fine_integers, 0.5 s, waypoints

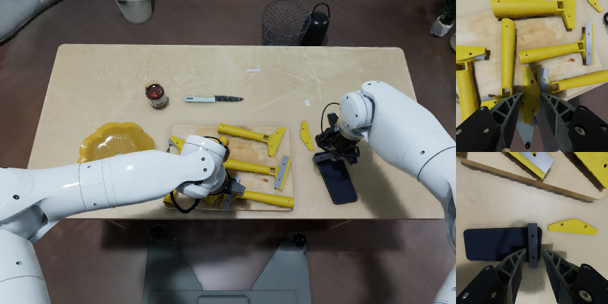R 506 -279 46, 0 0 -100, 94 34 0, 27. L 375 34 72, 15 -14 -98, -30 -95 9, 30. Camera 154 11 851, 38 1 -93, 6 -100 2
50618,-27898,4572,18094,25648,-12,2670,37527,3352,7176,29767,-4435,2610,2957

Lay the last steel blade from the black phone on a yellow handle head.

50687,-27860,3456,18090,25663,-26,2684,37196,1967,6671,29740,-4575,2602,2552
